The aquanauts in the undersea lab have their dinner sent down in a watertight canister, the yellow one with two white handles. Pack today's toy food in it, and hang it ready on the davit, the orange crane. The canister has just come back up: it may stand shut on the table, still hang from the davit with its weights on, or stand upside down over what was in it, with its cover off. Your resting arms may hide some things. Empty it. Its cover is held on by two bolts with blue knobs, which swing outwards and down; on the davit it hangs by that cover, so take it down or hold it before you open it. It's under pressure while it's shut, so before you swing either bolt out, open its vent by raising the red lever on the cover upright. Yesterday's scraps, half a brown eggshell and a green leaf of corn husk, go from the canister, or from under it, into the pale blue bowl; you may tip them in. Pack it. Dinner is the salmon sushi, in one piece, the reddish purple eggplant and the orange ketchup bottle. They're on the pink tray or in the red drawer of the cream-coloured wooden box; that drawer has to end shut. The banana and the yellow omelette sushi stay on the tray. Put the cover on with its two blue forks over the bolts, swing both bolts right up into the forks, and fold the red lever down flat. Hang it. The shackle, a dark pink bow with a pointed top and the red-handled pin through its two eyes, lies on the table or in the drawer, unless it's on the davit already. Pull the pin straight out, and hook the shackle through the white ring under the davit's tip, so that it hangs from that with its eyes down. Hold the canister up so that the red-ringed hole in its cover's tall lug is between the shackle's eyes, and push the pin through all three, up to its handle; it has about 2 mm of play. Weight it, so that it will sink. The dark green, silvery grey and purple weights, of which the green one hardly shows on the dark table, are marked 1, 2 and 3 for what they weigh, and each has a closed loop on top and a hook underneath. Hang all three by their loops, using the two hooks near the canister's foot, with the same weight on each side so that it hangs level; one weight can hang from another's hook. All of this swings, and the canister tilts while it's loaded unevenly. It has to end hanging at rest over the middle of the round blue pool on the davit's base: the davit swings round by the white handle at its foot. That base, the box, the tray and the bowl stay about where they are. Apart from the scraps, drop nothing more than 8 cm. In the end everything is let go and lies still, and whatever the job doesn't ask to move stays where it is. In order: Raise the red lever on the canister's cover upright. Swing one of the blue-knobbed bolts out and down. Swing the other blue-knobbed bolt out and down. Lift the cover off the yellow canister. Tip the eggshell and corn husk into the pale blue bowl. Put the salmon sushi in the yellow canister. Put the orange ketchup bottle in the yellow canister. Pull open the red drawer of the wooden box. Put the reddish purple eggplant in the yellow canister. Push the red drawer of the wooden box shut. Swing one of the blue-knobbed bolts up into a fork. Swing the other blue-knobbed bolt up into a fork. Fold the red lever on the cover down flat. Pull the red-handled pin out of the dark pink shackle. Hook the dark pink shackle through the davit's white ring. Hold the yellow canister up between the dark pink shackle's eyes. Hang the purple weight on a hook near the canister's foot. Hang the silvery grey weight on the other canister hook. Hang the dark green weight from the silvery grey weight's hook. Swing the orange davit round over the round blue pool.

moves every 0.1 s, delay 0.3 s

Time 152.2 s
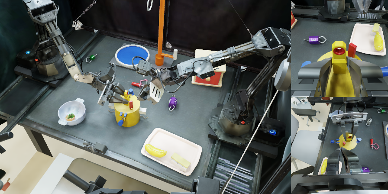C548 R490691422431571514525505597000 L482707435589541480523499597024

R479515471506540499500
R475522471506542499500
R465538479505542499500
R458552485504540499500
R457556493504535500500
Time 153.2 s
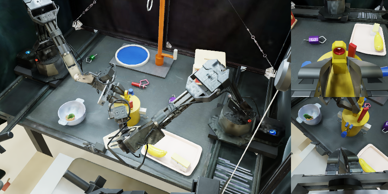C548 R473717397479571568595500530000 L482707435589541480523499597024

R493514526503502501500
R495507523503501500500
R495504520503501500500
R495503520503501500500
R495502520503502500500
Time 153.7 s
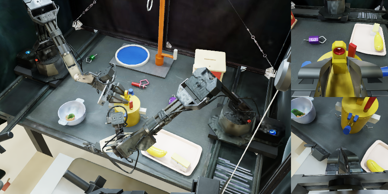C548 R471726399483571568597501523000 L482707435589541480523499597024

R495501520503502500500
R495502519503501500500
R495501520503502500500
R495502519503501500500
R495501519503502500500
R495501520503502500500
R495501520503502500500
R495501520503502500500
R495501519503501500500
R495501520503502500500
R494502520503502500500
R495501520503502500500
R494501519503501501500
R494501519503501501500
R494501519503501501500
R495501520503502500500
R495501519503502500500
R495501520503502500500
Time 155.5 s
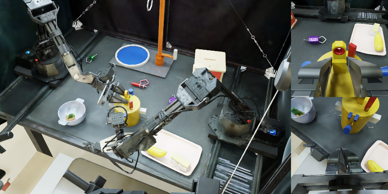C548 R471727400483571568597501524000 L482707435589541480523499597024

R494501519503502500500
R494500518503501500500
R494500518
R494500518
R494500519503502501500
R494500518
R494500519
R494500519
R494500518
R495501516
R497502509
R498501505
R498501504
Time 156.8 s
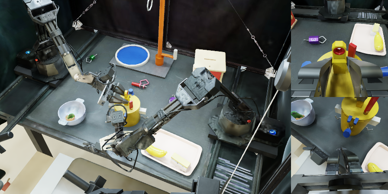C548 R470726403484570570597500522000 L482707435589541480523499597024

R498500504
R498500504
R498500504
R498500504
R498500503
R498501503
R500501510
R502502516
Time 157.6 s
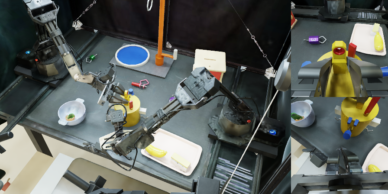C548 R470726404484569570598500522000 L482707435589541480523499597024

R504501522500501500500
R503498524500502501500
R502491519
R501486514
R500481507
R498478504
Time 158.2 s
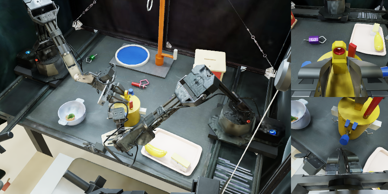C548 R472729410486569571598499521000 L482707435589541480523499597024

R499476503
R499476503
R499475504
R498475506
R499476510
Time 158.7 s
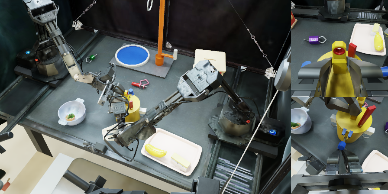C548 R473724412486569571598499521000 L482707435589541480523499597024

R500477513
R501480516
R502483518
R501488514
R500492510
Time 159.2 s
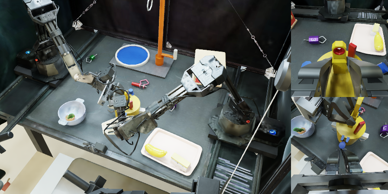C548 R473716414485569571598500521000 L482707435589541480523499597024

R499494506
R499494505
R499494505
R499494505
R499494505
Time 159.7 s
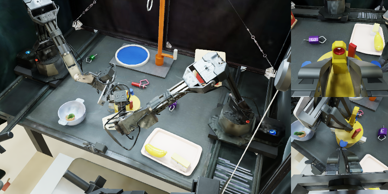C548 R474714416485569571598500520000 L482707435589541480523499597024

R499495504
R500498504
hold
hold
hold
R498492492
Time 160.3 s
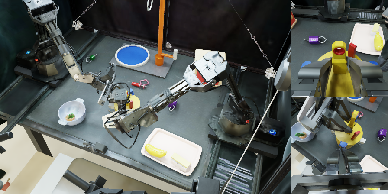C548 R473713417485569571598500520000 L482707435589541480523499597024

R497485483
R499469484500498500500
R501457486499494500500
R509456504499487501500
R517462520499482501500
R522475532499478501500
R523486540500477500500
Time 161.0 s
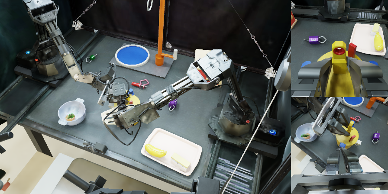C548 R474702416483569571597498524000 L482707435589541480523499597024

R513501533500484500500
R503511522500492500500
R497513508499496499500
R497509500
R498506496
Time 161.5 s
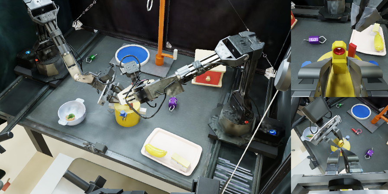C548 R482692430464569563587500550000 L482707435589541480523499597024

R499505496
R500505496
R499505496
R499506496
R499505496
R499505496
R499506496
R499506496
R499505497
R500505497
R500505497
R499505497
R499504497
R499504497
R499504497
R499504497
R499504497
R499504497
R499504497
R499504497
R499504497
R499504498
R499504498
R499504498
R499502498
R499501499
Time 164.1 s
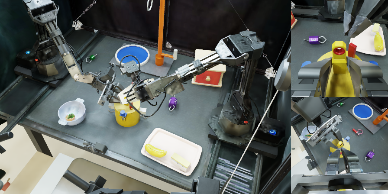C548 R481694432463569562585500552000 L482707435589541480523499597024

hold
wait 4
R499507499
R498514498
R500519497
R502521496501499500500
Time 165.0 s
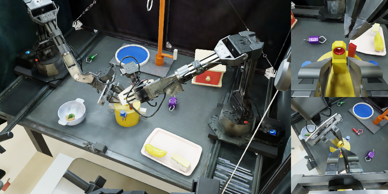C548 R481695432463570561585499552000 L482707435589541480523499597024

R506516491
R509510486
R511510484
R511511484
R508508491
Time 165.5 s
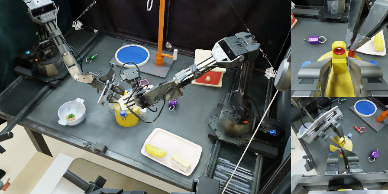C548 R481701430462569561585500552000 L482707435589541480523499597024

R507509493
R506510493
R507511493
R506508495
R505508497
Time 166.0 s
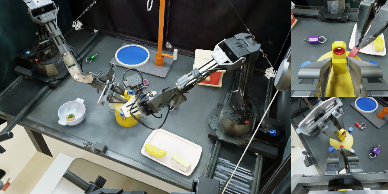C548 R484704425462569561585501553000 L482707435589541480523499597024

R505509497
R505511497
R504511496
R504509497
R504506498
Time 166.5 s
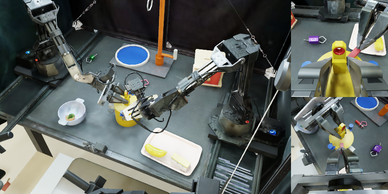C548 R485707423462569561585500553000 L482707435589541480523499597024

R504505499
R504505499
R504505499
R504505499
R504505499
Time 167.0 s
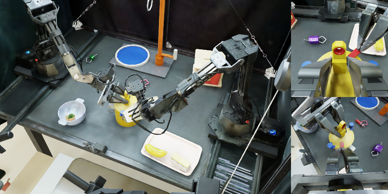C548 R485708423461569562585500553000 L482707435589541480523499597024

R504505499
R504504499
R503504499
R503504499
R503504499
R503504499
R503504499
R503504499
R503504499
R503504499
R503504499
R503504499
R503504499
R503504499
R503504499 L500500501499500500521
R503504499 L499501500500500500521
R503504499 L500500500500500500518
R503504500 L501496501
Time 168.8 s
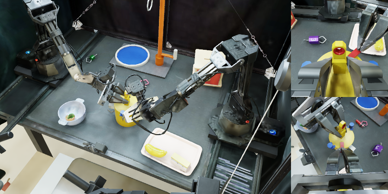C548 R485708423461568562585500553000 L482707435589541480523499597024

R503502500 L501494500
R503503500 L501494500
R503504500 L501495500
R502503500 L501494500
R503504500 L501495500
R503504500 L501495500
R503504500 L501495500
R503504500 L501496500
R503504500 L501497500
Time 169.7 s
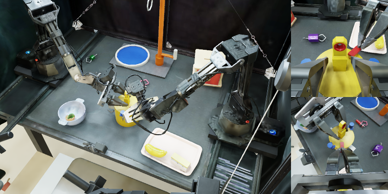C548 R485708423461568562585500553000 L482708435589542480523499597043

R503504500 L501497500
R503504500 L501497500
R503504500 L500497500
R503502500 L501497500
R503504500 L500498500
R502503500 L500498500
R503503500
R503504500
R503503500 L500498500
R503503500
R503503500
R503503500
R503504500
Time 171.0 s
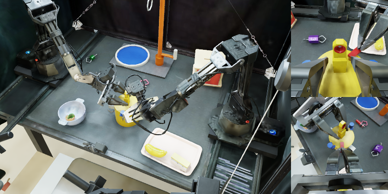C548 R485708423461568562585500553000 L482707435589541480523499597043

R505492502499500498540 L490495502
R506481504499500498540 L480491504
R515481515497498497530 L473485507500501499500
R522481528496496497510 L469483507500503499500
R532490546493495494500 L477473518498507495500
R538497556491493492500 L485465528496511491500
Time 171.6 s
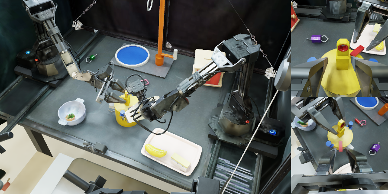C548 R488708423463571560584497555034 L478705437589540480521500598043

R533502564488491489500 L494456539495514488500
R526506568486489487500 L499455543496516487500
R514503547490494493500 L499471529499512491500
R504503548488493492500 L498476525500511491500
R496499528492493495500 L496486514500510494500
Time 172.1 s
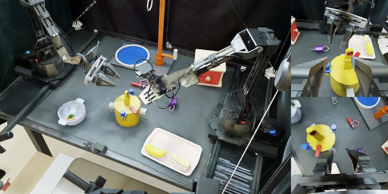C548 R501707439468582548575491565039 L471690446590529468533504594043

R494501547489493491500 L500481521500509493500
R494499533493495494500 L499486517501508495500
R492502548489492490500 L500486518501508495500
R490505558486487486500 L500486517501508495500
R480506562484487484500 L500494511501506496500
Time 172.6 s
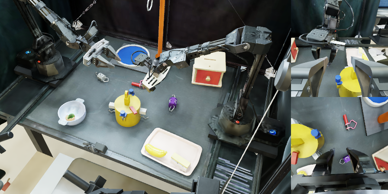C548 R505712460480594528562490578039 L471675459587513452548504587043

R470504557485489485500 L501501504502503498500
R453502539488489487500 L501506497
R442499527490489489500 L501507497
R453501518493492493500 L501507497
R468505510496494497500 L501507498
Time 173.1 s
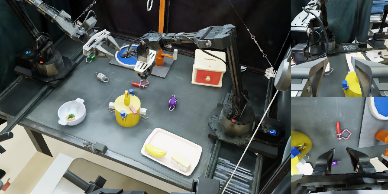C548 R501718480500600506545494589039 L470669465583506445555500584043

R482506506499497501500 L501507498
R491507505 L502506498
R494500505501500503500 L502506498
R495493505501500503500 L502506497
R497491504501500503500 L502507497
